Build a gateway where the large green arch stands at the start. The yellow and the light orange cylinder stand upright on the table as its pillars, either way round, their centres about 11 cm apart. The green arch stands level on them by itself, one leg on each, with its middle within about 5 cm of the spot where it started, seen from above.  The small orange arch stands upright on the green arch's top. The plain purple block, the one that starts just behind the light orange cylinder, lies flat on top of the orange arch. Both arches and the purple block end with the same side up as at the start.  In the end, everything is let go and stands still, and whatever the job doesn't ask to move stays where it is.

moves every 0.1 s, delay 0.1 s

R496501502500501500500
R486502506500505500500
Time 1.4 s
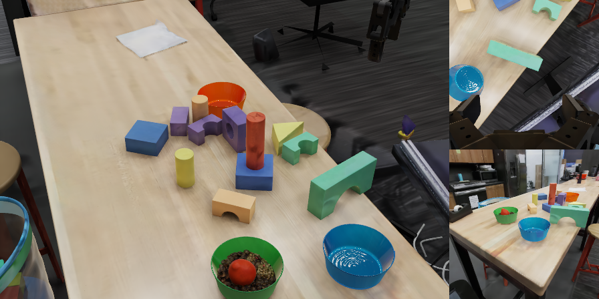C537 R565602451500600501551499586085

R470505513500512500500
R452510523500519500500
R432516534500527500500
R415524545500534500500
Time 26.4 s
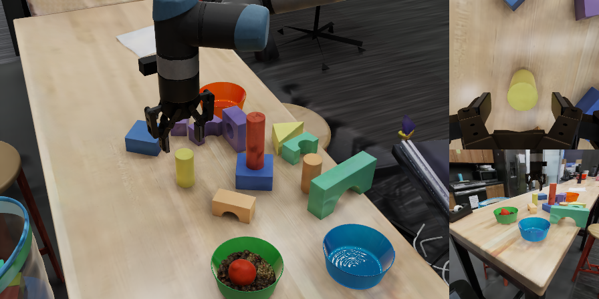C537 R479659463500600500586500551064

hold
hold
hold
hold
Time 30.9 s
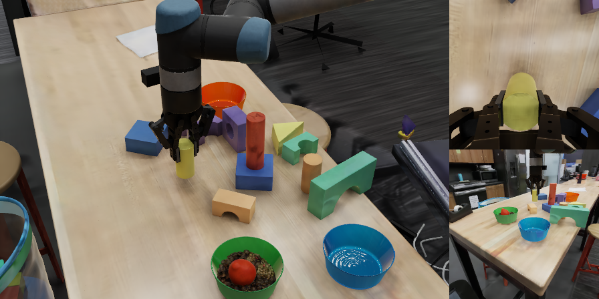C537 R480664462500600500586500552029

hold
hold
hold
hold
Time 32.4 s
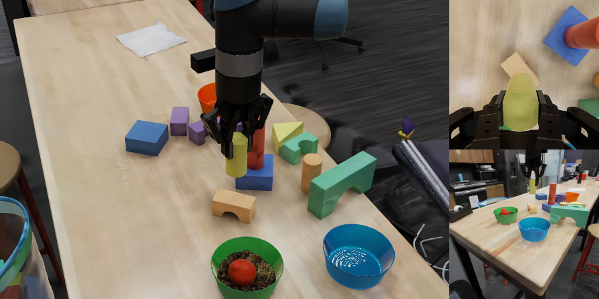C537 R506644438500600500585500553029

R512499492
R507501495
R504502497
R503502498
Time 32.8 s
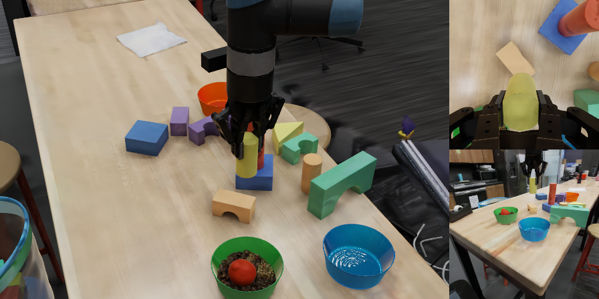C537 R510642436500600500585500553029

R501502499
hold
hold
hold
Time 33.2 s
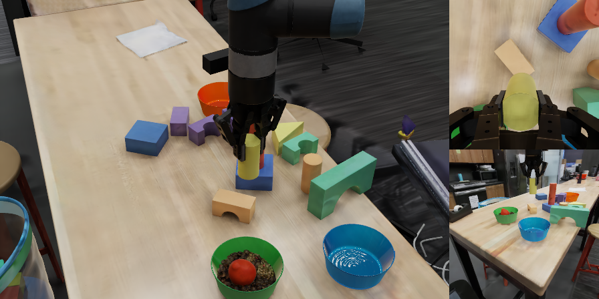C537 R511643436500600500585500553029

R510499500500499500490
R538497500
R577497499500498500490
R614501498500497500490
R637509497500497501490
R612510498
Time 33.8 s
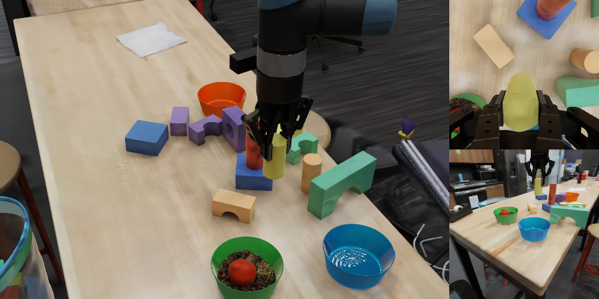C537 R526642435501600500584500554029

R606517498
R582518499
R557515499
R536510500
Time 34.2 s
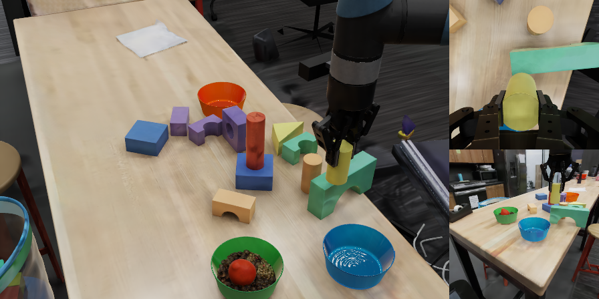C537 R552645435500600500583500556029

R519506500
R508502500
R503501500
hold
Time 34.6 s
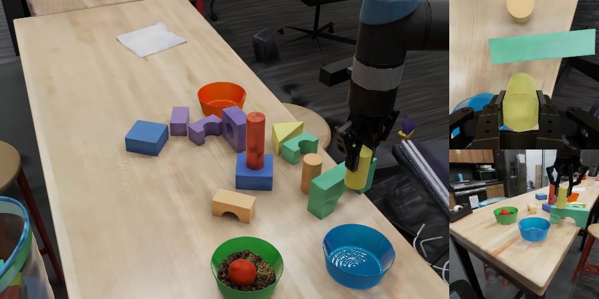C537 R559647434500600500583500556029

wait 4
R499506500
R499512500
R499511500
R499516500
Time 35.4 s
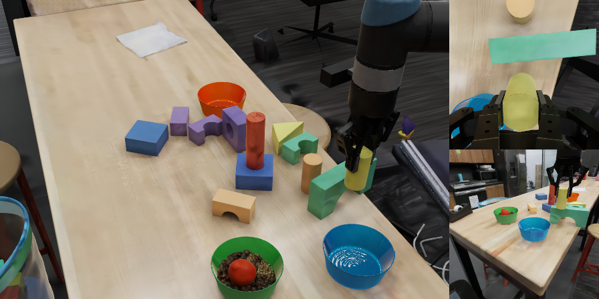C537 R559648434499600500583501556029

R500518500
R500521500
R500524500
R500525500
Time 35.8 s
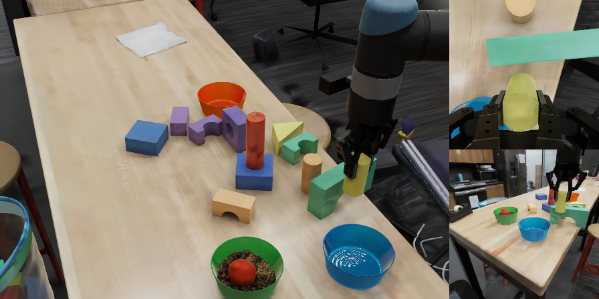C537 R559652434499600500583501556029

R500525500
R500526500
R500526500
R500526500
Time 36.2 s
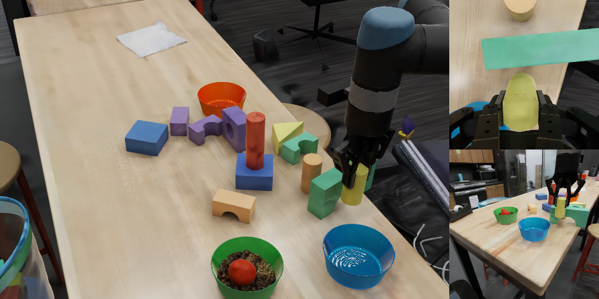C537 R559658434499600500583501556029

R501526500
R501526500
R501525500
R500520500
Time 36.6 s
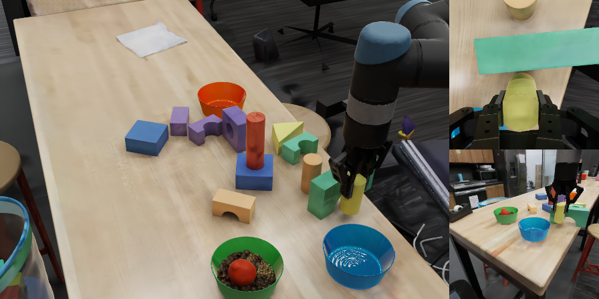C537 R559664434499600500583501556029

R500516500
R500512500
R500509500
R501507500
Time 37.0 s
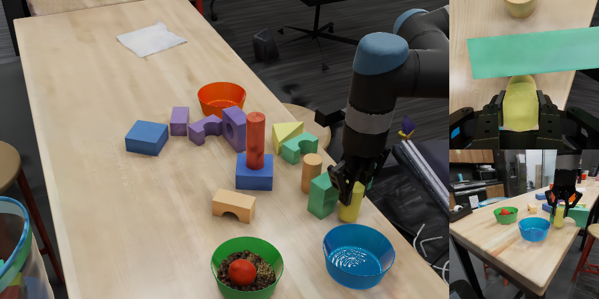C537 R559668434499600500583501556029

R501505500
R501504500
R500503500
R500503500
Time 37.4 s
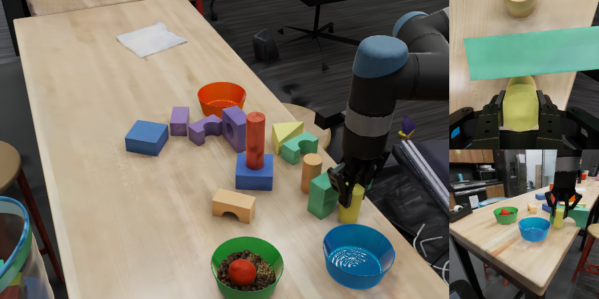C537 R559669434499600500583501556029

R500502500500499499514
R500502500500499499512
R500501500500499499512
R500500500500500500512
